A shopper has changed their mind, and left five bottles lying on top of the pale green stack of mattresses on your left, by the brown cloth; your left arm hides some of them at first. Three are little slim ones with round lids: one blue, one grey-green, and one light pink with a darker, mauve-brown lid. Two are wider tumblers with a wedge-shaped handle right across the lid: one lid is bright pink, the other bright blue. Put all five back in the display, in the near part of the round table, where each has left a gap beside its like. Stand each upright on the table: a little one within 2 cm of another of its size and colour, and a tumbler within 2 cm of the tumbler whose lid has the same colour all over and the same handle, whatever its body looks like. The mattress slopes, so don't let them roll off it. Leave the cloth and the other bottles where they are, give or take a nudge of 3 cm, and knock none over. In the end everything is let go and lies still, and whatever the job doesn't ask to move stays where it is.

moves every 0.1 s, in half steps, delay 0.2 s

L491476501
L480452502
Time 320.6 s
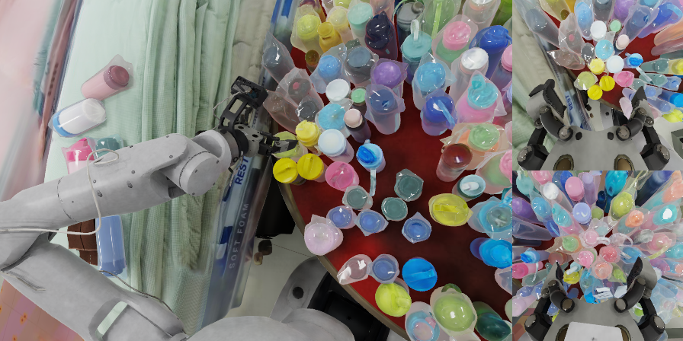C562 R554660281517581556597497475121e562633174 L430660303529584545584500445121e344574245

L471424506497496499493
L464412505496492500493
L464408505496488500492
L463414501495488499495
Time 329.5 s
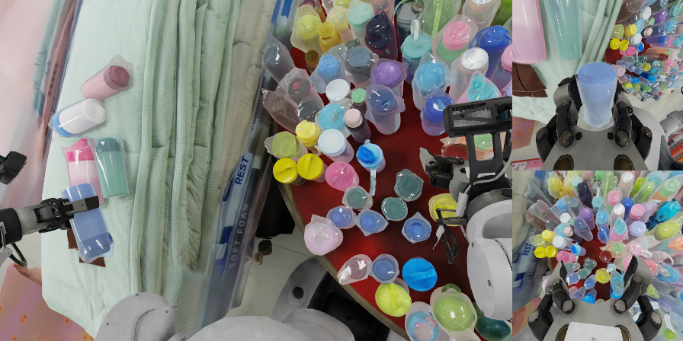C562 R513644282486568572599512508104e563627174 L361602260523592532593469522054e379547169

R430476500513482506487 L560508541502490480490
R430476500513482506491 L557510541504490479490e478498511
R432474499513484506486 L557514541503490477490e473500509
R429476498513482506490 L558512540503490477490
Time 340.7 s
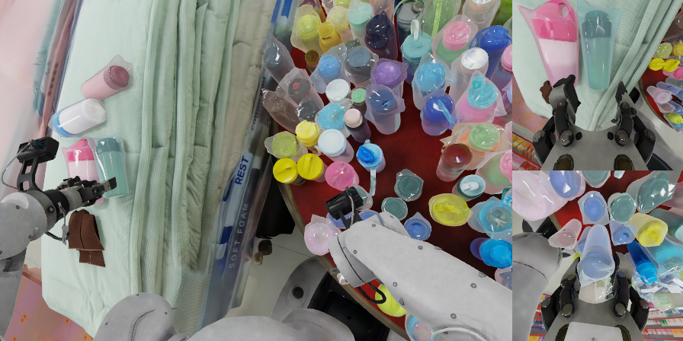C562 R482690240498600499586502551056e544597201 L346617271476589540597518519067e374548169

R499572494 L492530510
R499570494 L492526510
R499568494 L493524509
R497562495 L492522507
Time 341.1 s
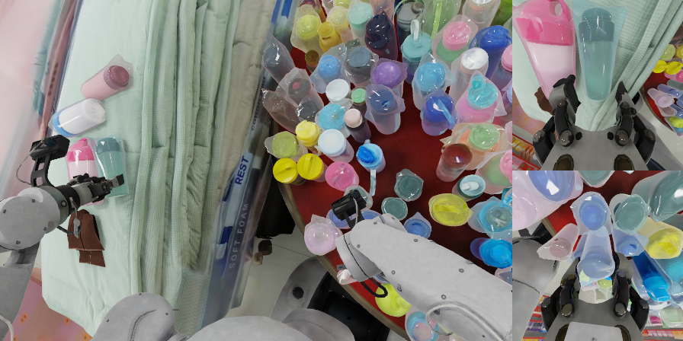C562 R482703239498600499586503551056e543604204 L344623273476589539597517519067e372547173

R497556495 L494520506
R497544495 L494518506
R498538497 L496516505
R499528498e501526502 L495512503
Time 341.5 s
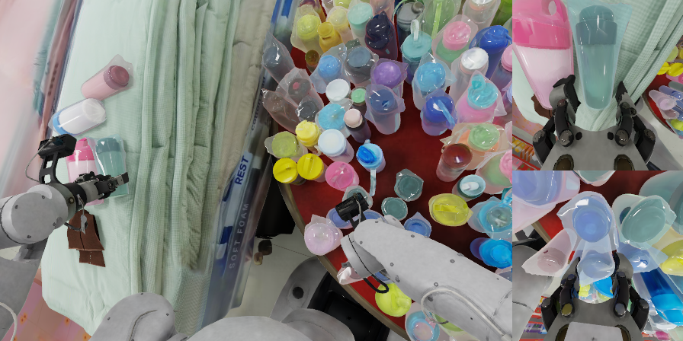C562 R481713239498600498586503551056e542610206 L343626275476589539597517519067e370546175

R499520498e502522499 L497510502
R498510497499500503514 L497506502498498501469
R499504498501500502511 L497504499498498501469
R499502498500500500508 L500500500500500500479
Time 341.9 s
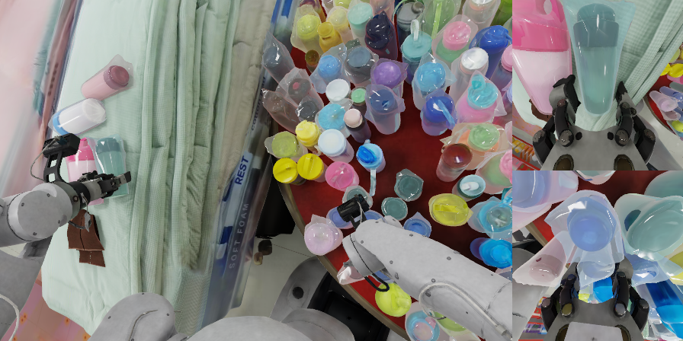C562 R481718239498600498586503551057e541614207 L343628275476589539597518519057e369546177

L500500500499500498483
L500500500499500498483
L500500500500500500483
R499484498 L502478499
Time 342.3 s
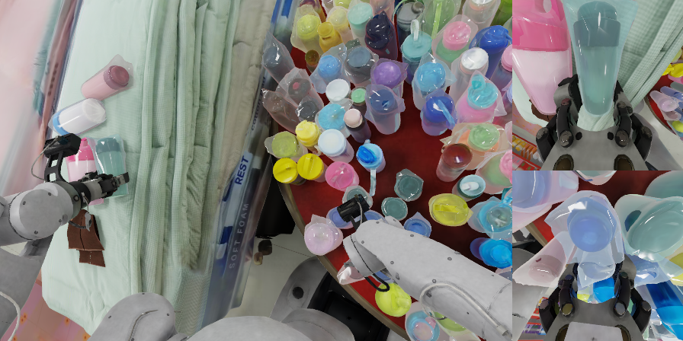C562 R481718239498600498586503551066e541614207 L343628275476589538597518519053e370546177

R500466500 L502456496
R499442503 L505424497
R502428503 L507410496503502501490
R500410504 L514406501502518499490e495512475
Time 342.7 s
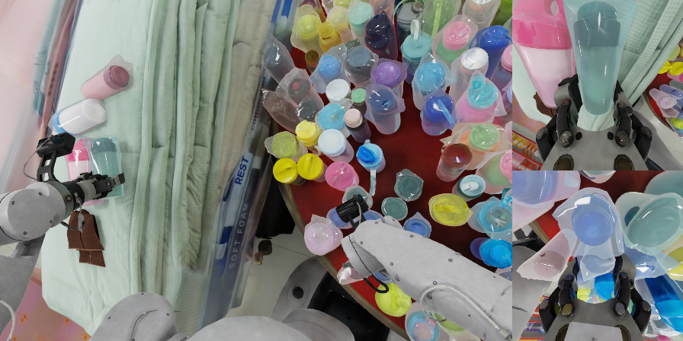C562 R481712238498600497586503551066e542611205 L343621273476590537597518519053e370546175

R501398506 L524414505499532498490e477512481
R497404511504500502500 L524438509500532500490
R495416512505500504500e514470477 L524458509501528502490
R494424510503500505500e514474477 L525472506498526501490
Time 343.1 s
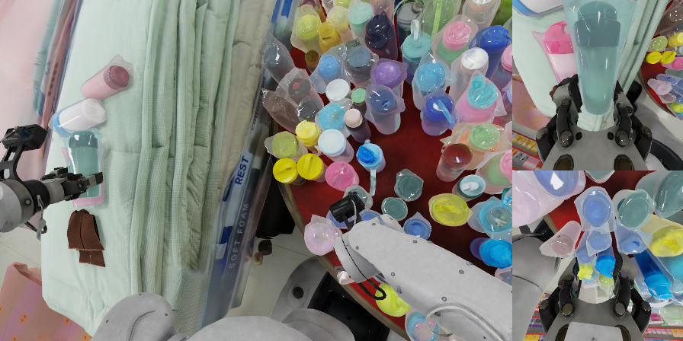C562 R481694239497600497586504551066e544602202 L347606274483590539598518502053e369548171

R491426512507500516500 L529474510500528500490
R490424518512498523500 L536478514500532500490
R495440515511500522500 L530484512500526500490
R490440518512500523507 L533490513500526500490
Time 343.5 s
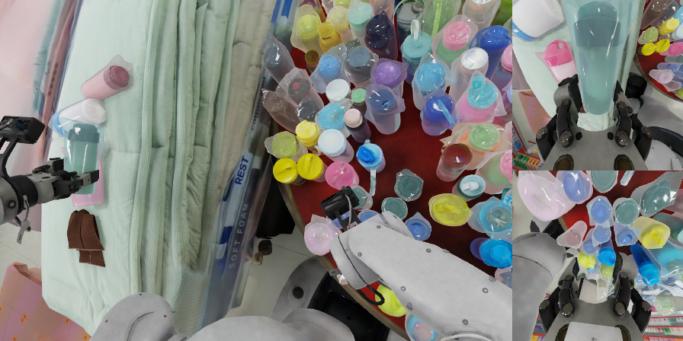C562 R479680240488599501585510552066e548598196 L354601275491591541597518481053e366549171

R485434518512498528507 L540494516502532499490
R490448518511500522505 L532494514502524499490
R489450521509500523500 L534498515503526501490
R481440523509498527500 L544502516503536501490
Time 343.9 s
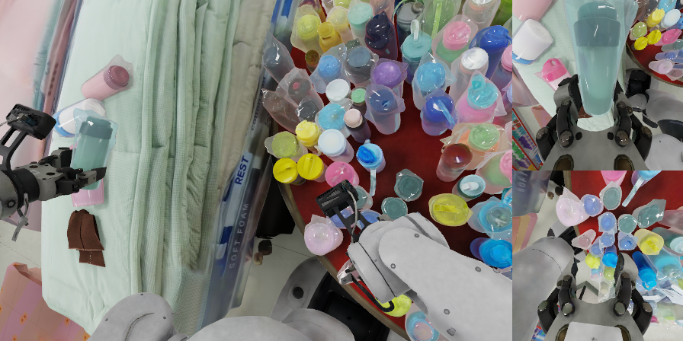C562 R476669244472596508582520553072e554599190 L360600277499591542592517464053e362550173

R489458521509502518500 L532502511502524499490
R489462521509502518506 L530504512503524501490
R481454523510500524506 L542506517505534501490
R478444534512500528505 L552512518504540500490
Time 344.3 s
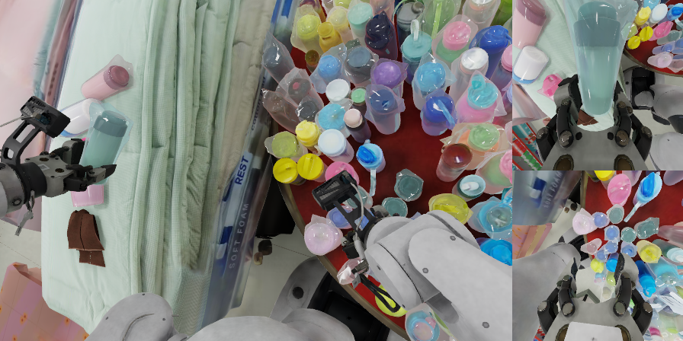C562 R473660247458590512578529556074e556600186 L367601280506590543583519447053e357550175

R477444535512500528500 L552514518506540499490
R475446536512500528500 L551516516507538500490
R474450539512500528500 L551518516508538502490
R472452540512500528500 L551518516510540501490
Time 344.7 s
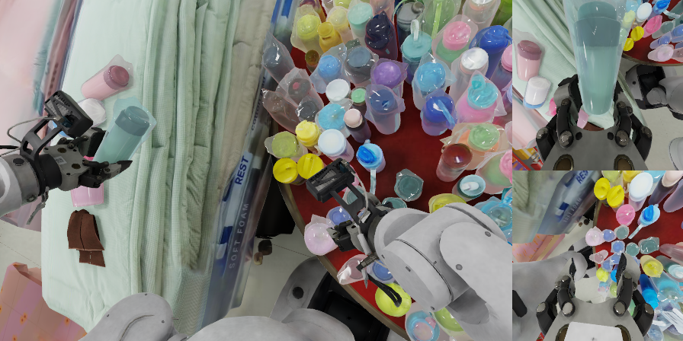C562 R467649254441579519571539559078e558603185 L377603284518588543565523427053e351552180

R471454541512500528500 L551518516509540499490e442528539
R468456540510500529500 L550518514511540498490e437534542
R468456540510500529500 L555518514513540499490
R467458543511500526500 L552520513513538499490
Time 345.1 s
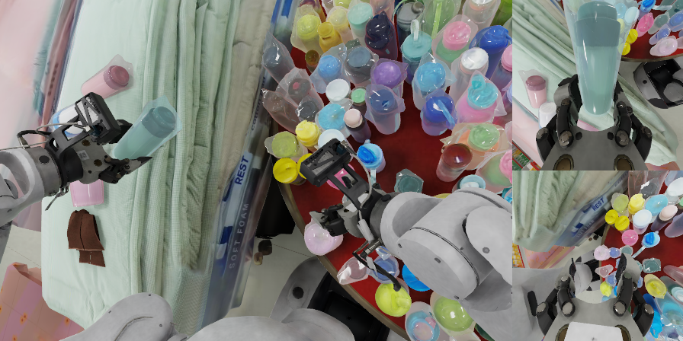C562 R461639262427564525562547563078e558606186 L387607287529585543542530414053e342556186

R467458543511500526500 L552520513512538500490
R466458541512500528500e488532526 L552520513513538499490e445552560
R466458541512500528500e488536526 L552522513516538500490e446560565
R466458541512498528500 L554522512518538499490
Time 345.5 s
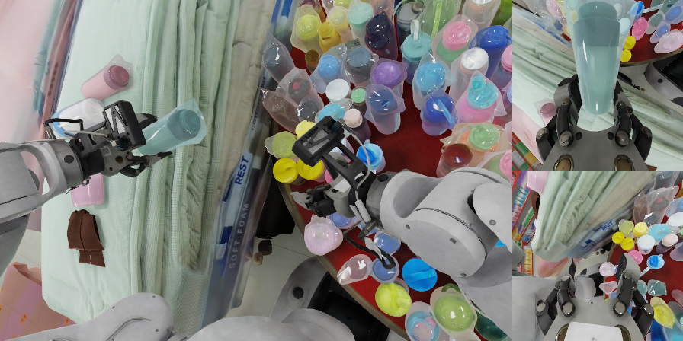C562 R456631270418549529554552567078e556609190 L395611290538582543521538410053e333563194

R466458541512498528500 L553522510516538500490
R468462540510500524500 L550522510515534498490
R473468532507500519500 L544520511513528499490
R478474525506500515500 L535516507511522498490
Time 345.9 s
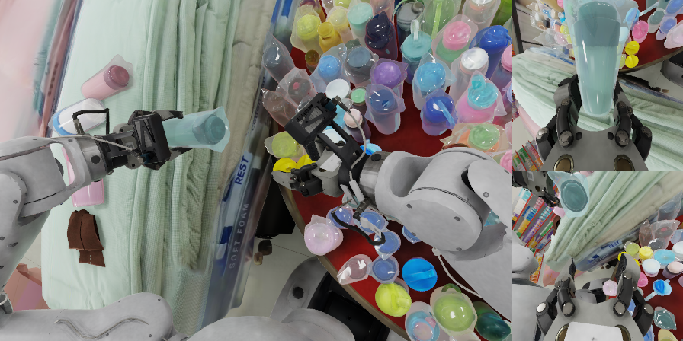C562 R448621279409527532542556572078e552615195 L406615294549576542495551414053e324575207

R482480520503500510500 L529514506506514499490
R486484515 L525514504503510498490
R489484513502500503500 L524512505502506499490
R492486510 L518510503502504499490e507492512
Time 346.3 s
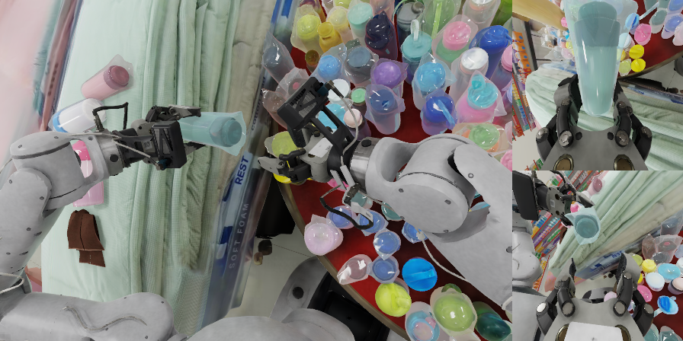C562 R445617283408520532538557573078e549617199 L412618296554573541486556419053e322581215

R493488509 L514508503e508488505
R492488507 L508508502501502502490
R494490506 L509506504
R494490506501500502500 L511506503500504500490
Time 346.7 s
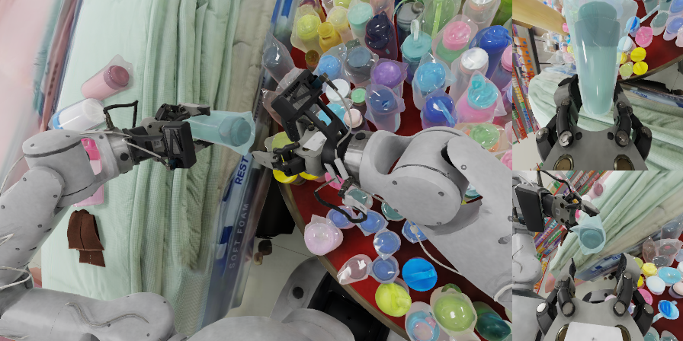C562 R443615285407519533537556574078e548616201 L415620297555573541484557420053e322581217

R495490508 L509506504
R496492505 L507504503
R498494501 L503502501e505490497
R500494500 Le503490493
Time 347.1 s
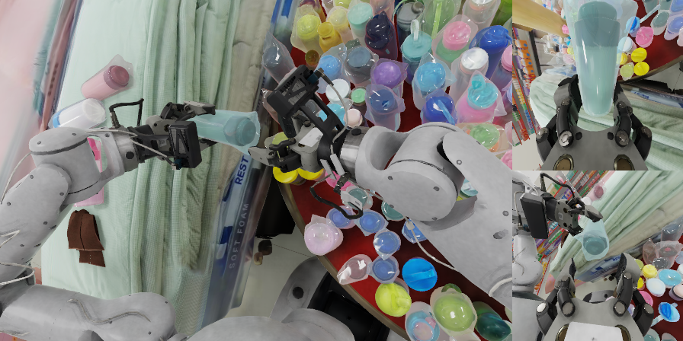C562 R442615286407518533537557573078e547616202 L417621297556573540482557420053e323581219

R500496500
hold
hold
hold
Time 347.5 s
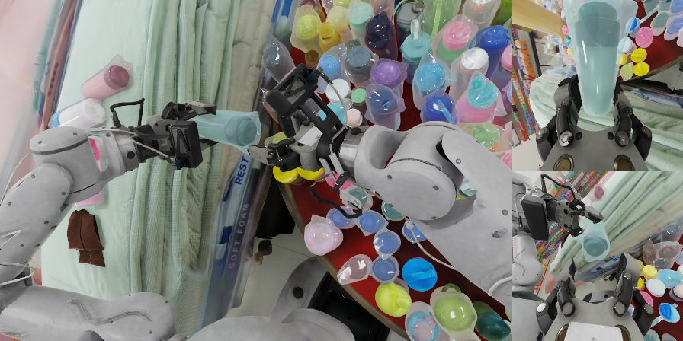C562 R442614286407518533537557574078e545616203 L417621297556573540483557420053e323580218

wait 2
R475500508
R451506515501502502500
R444510515
R450514514
R462512514
R468512509
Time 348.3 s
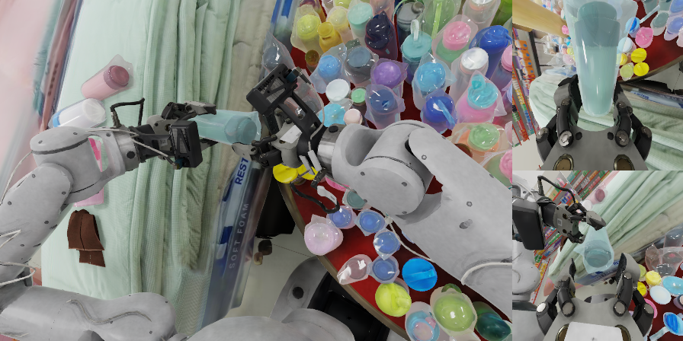C562 R433615289407517534537556574078e541616206 L417621297556573540483557420053e323580218

R484508505500500500460 Le505488492
R495506503500500500460 Le505488492
R501506502499500498470
R500504500497500499481
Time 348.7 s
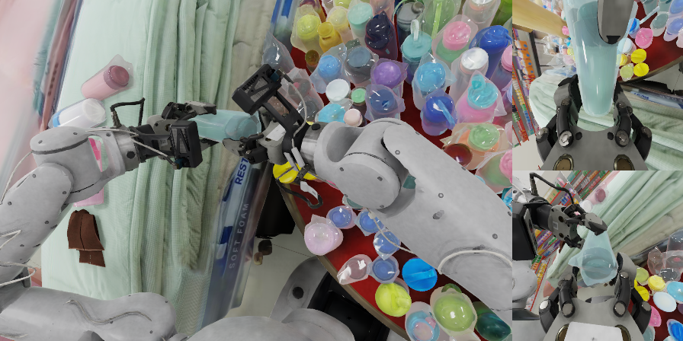C562 R429615291407517534537556574056e538616209 L417620297556573540483557420053e324579218

R500504500498500501481
R500502500500500500481
L500500500503500501524
L500500500503500501524
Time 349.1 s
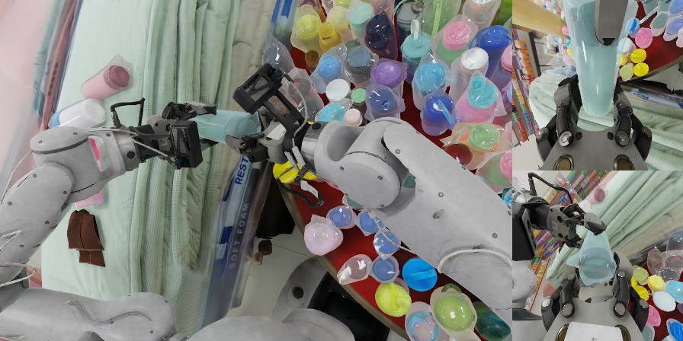C562 R429616291407517534537556574056e538616209 L417621297556573540483557420053e324579217

L500500500500502500519
hold
hold
L504500495
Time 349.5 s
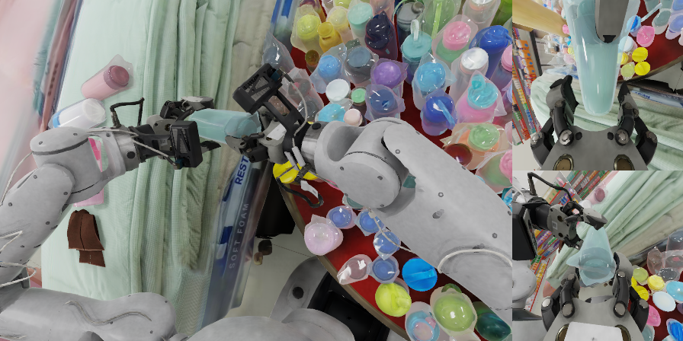C562 R429616291407517534537556574056e538616209 L416621298556573541482558420076e324579217

L504500495
L489482486
L474464476
R513510499 L461450474
R527518498 L455450475499496498500e499482436
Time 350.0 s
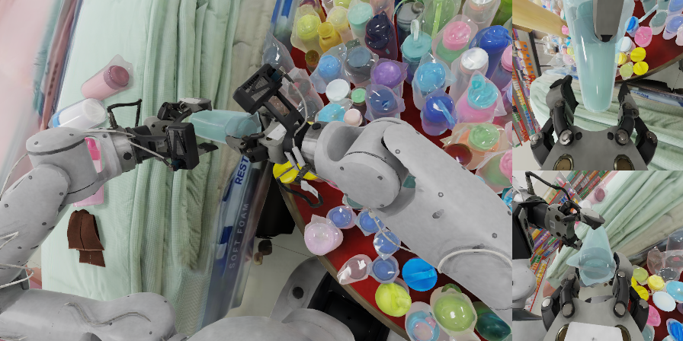C562 R429616291407517534537556574056e539616209 L415619296556573539482557420076e323578215

R542526501497500495490 L448458475493488497500e509466425
R548530499496500489490 L439468476490480499500
R552528502498500480490 L438478478485472498506
R553528503496500474490 L442484481482466497506
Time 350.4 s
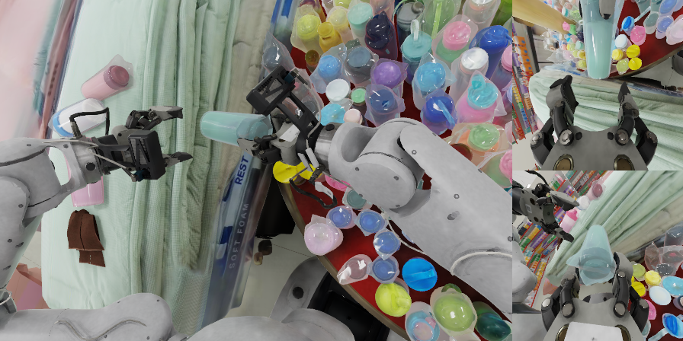C562 R436621290408521532539556573056e541616207 L404610290554574540488554417076e325573201

R551524504496500470490 L441490484482464497509
R551524504496500470490 L441492484483466499507
R551524504496500470490e502480496 L440492482485466498510
R553526503496500470490e501482497 L440492482484464496507
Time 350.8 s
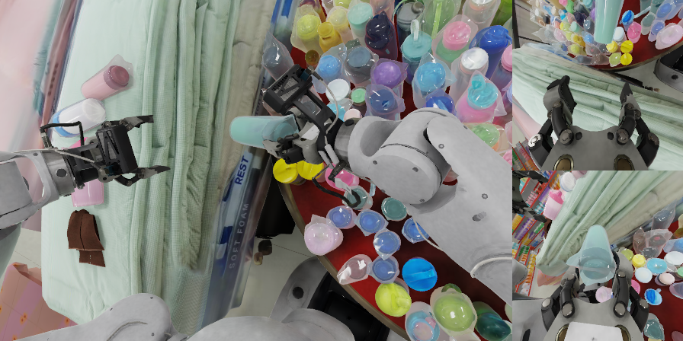C562 R444626289412537530547550573056e543613205 L394608286547578542507544410084e332565189

R550524503496498470490 L440492482484464496508e537480457
R550524503496498470490 L441494484485464498505e531486465
R548526502494498471490 L446492483488464495500
R545526501494498471490 L443492483488464495500
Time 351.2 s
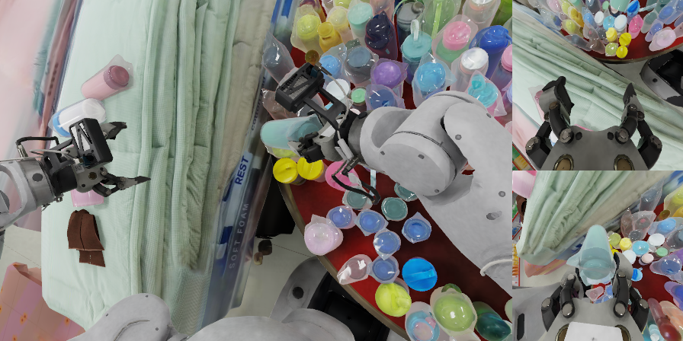C562 R456633289424559527557541572056e543608205 L381606282537582543533531411095e342559178

R545528501496498470490 L440494482488462495500e524494474
R545528501496496470490 L440494482488462495500e511504479
R547530500493496469490 L447492481489464493500
R545530501493496469490 L445492482490464494500
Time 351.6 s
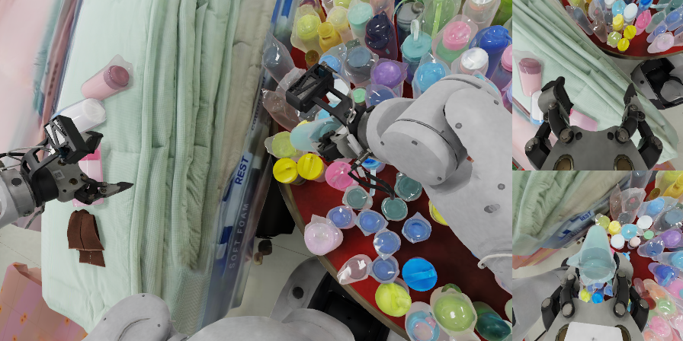C562 R464639289435573523562532572056e541603205 L371605279529585544554524419096e347557173

R543530502494496471490 L443496483491462496500e506506483
R542530501493496472490 L443496483492462495500e495512484
R544532499492496470490 L449494481493464492500
R542534501493494469490 L445494482494462494500
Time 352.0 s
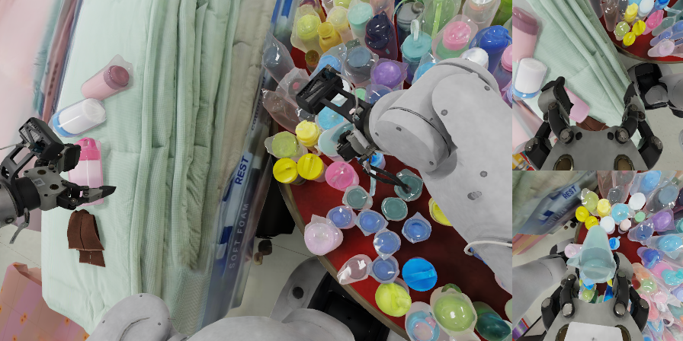C562 R474646289452586517565522572056e537600207 L359604275520587545574516435096e351557169

R540536502492494470490e467470511 L445496482494462494500e518498487
R539538500492496470490e465468512 L445498482494462494500e514498489
R542538501492496467490 L445496482496462493500
R539538500492494470490 L445496482497462495500
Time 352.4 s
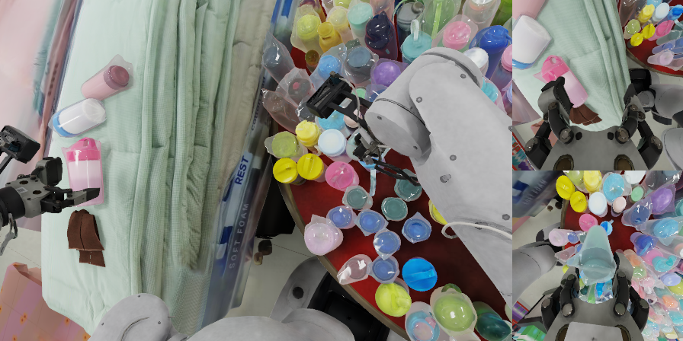C562 R483654288472596510566512574056e531597210 L347603271510589545591510460096e354556166

R532542499493494472490 L445500482497462495500
R528548500490496471490e453488519 L445502482497462495500
R518548499492496479490e455488515 L446504483500468496500
R515536502497498483490 L452506486500474496500
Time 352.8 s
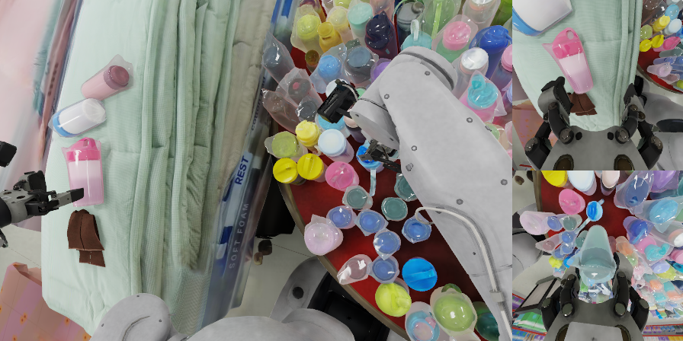C562 R490663288491600502565504576056e525595213 L335603268501589545599506486096e357555165

R512528500498498489490 L462506490501480497500
R507520500499500494490 L475504494499488498500
R503520501e483490503 L483508499
R501518502e480486502 L487514501500496500500e503496505
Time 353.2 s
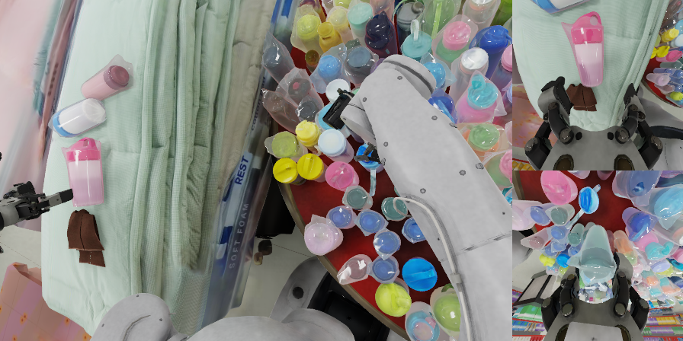C562 R492668288499600501564500577056e520594215 L328604266497589545600504499096e359555165

R507514500 L489516502e503496505
R504510500 L491514501
R500510500 L494512501
R500510500 L497512502
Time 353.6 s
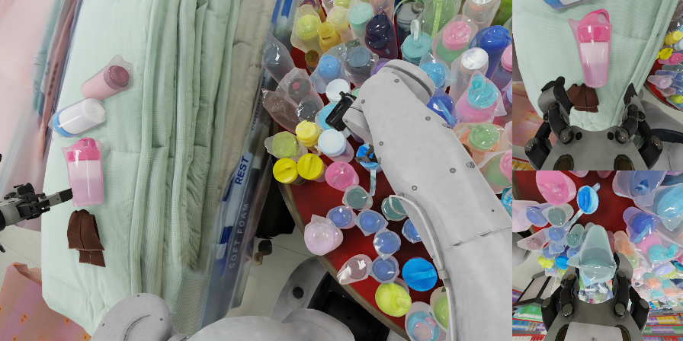C562 R493672288499600501564500577056e518593215 L325606266495589545600505502096e359554165

R500512500e483492503 L496512500499500498500
R502512499e482490501 L494512501
R505506501 L497510502
L498504501
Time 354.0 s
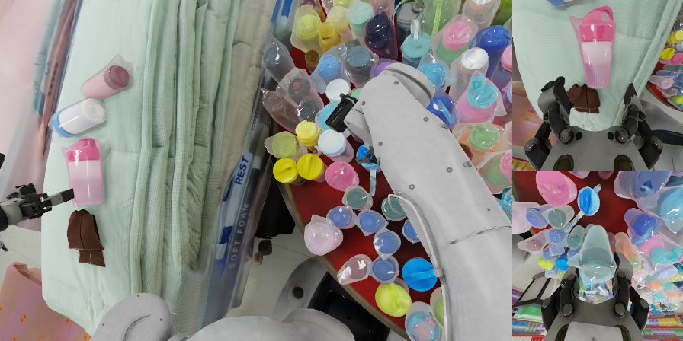C562 R492675288499600501564500577056e517593215 L324608266495590544600504502096e358554166

hold
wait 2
R500528500 L500516507502498499500
R497554499499500498490 L499530514
R500572496 L502538515
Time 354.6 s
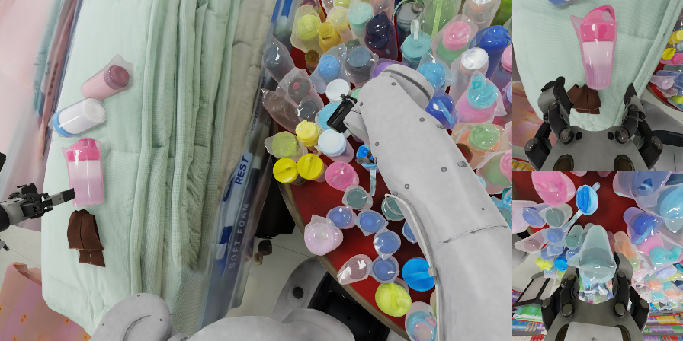C562 R493675289500600501564499577056e516593216 L323609267495589545600504503096e357554166

R498572497 L501538518
R501572497 L500536516
R501572497 L502536515
R501572497 L501532513
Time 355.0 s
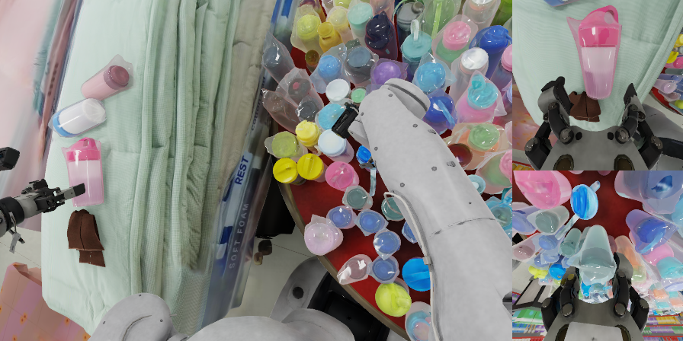C562 R492690289500600501564499577056e515600218 L323616270495589545600504503096e355554169

R501570497 L501532513
R501570497 L500528512
R499568498 L500526512
R498562497 L501522509
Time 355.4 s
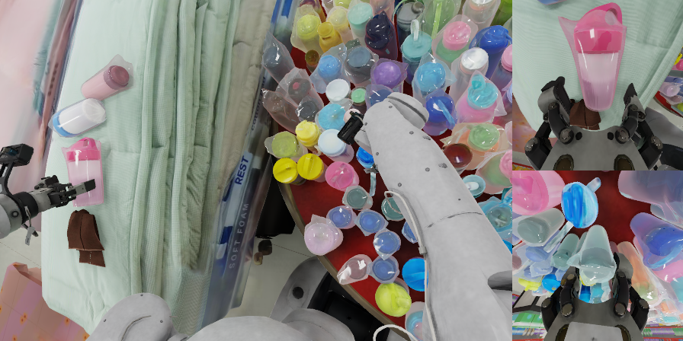C562 R492703289500600501564499577056e514607220 L323622273495589545600504503096e353554171

R498556497e498546504 L500520507
R501546497e501542502 L500518507
R498538497 L501516506
R499526498 L502514503
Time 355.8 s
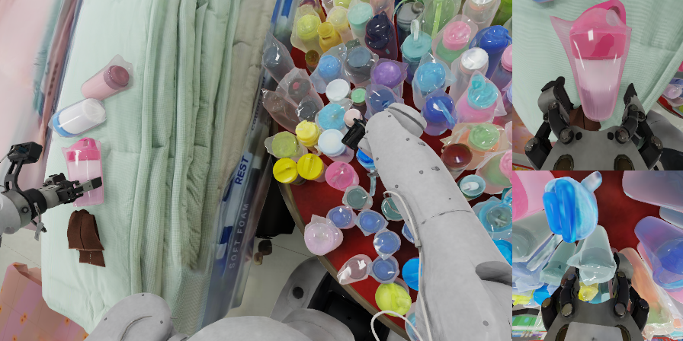C562 R492714288501600500563499577056e513615221 L322625275495589545600504503096e351554173

R500520500 L500510504
R500512500500498500514 L499506503500500500460
R502506499500500500511 L500504500500500500460
R499502498500500500508 L500502500500500500463
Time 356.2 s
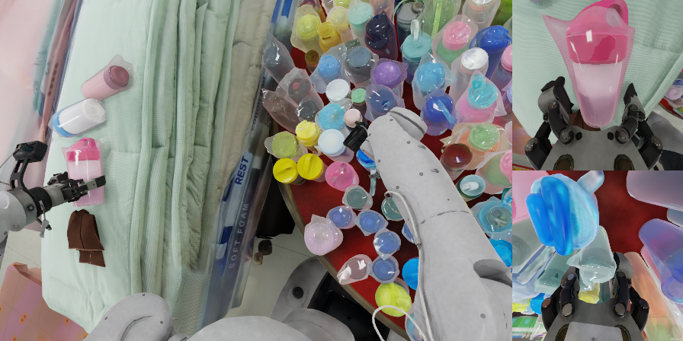C562 R492718288500600500564500577057e512618221 L322627276495589545600504503085e350554174

L502500499500500500481
L502500499500500500481
L500500500500500500481
R502482499 L501482497
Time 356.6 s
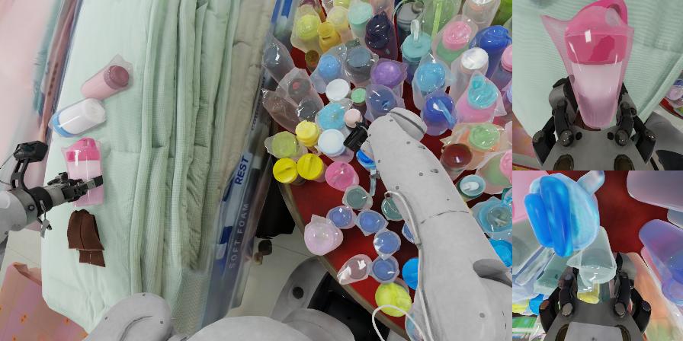C562 R492718288500600500563500577065e513618221 L322627276495589545600504503068e351554174

R502462499 L501462495
R502432503 L502434496
R502416503 L501418495
R500396504 L511408498506508499490
R500386504e522444487 L520404502509518499490
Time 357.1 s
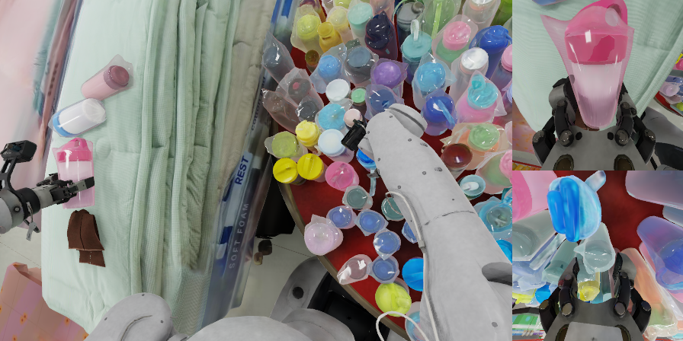C562 R492707288500600500563500577065e515611220 L323617274496590544600503503068e352554172

R497396507502502503500e520452486 L526426508511522498490
R491412505504504507500 L528450511511520498490
R492422502503504505500 L532466511511520498490
R495446503 L524476509508514498490
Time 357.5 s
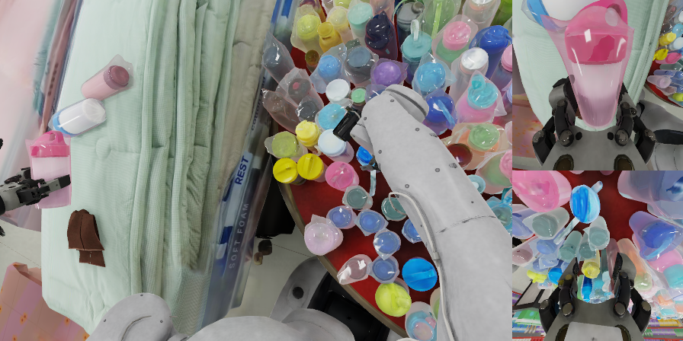C562 R491688288498600500565501576065e518602218 L327604274503588548599503489068e353554170

R489446504503506510512 L525482511508514498490
R482438501505510516512 L533484513509520499490
R482422506507512519508 L540482516511522498490
R489448504504508511500 L528488511506514499490
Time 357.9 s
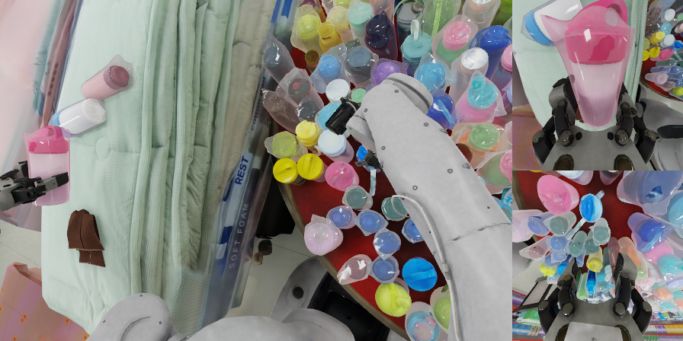C562 R488677288491600503568504574075e520596215 L333600276510585552597503478068e351556170

R484450505504510511509 L532492514509516499490
R472442500503512517509 L543494518513522499490
R474434504504510519506e507468484 L545494517513522499490
R473436505506510518508e502470485 L551494519513526499490
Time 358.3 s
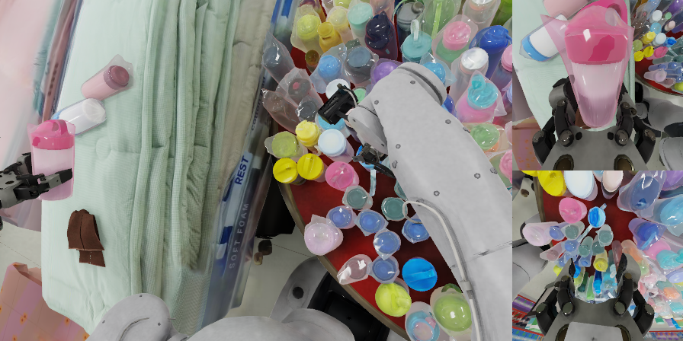C562 R484665289481598506572510568084e523592212 L339599279517582555594504466068e349558169

R471438506505512516507 L560492523516530500490
R461436505504512519511 L568494525521532499490e456536501
R459436506502510520507 L568496525521532499490e448542503
R455438506503510521507 L568498525522532498490
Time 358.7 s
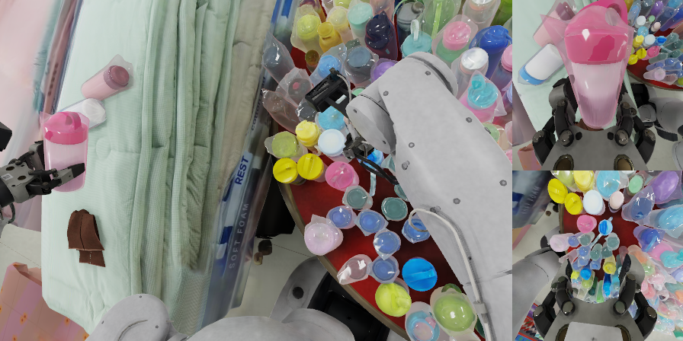C562 R478655290471595510576517563092e524587210 L348598283526577558587508451068e344561169

R455440506502512520500 L568498525523532500490
R452444505502512520500 L567502523523530500490
R447446506502510520500 L567504523523530500490
R445448505501510521500 L567508523525530499490e445558526
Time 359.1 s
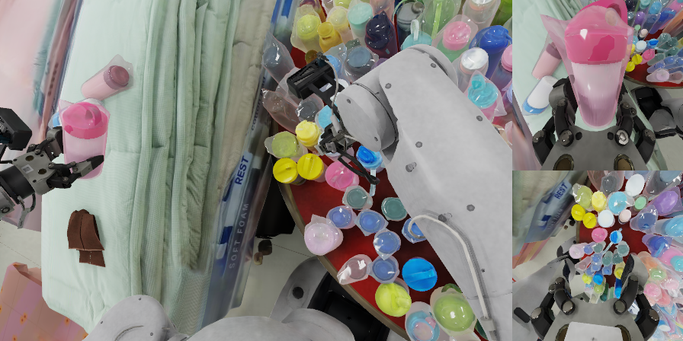C562 R467642291457589515578528556100e524585209 L362599289540567563573519434068e334570172

R443448506502510522500 L568510520525530499490e446562530
R444448508502510522500 L566512521527528498490
R445448505501508521500 L564514522528526500490
R445448505501508521500 L563520520528524500490
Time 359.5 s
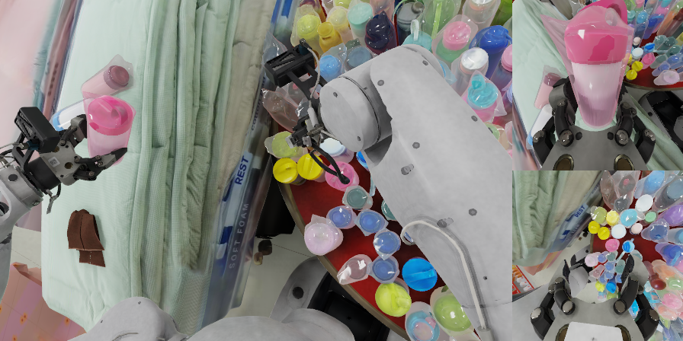C562 R456632292445581519577540550100e524584209 L375602294552556564558533425068e325580177

R443448506501510521500 L562520519528524500490
R443448506499508522500 L561522517528524500490
R441448503499508522500 L560524518530524499490
R443450506499508522500 L560528518530522499490
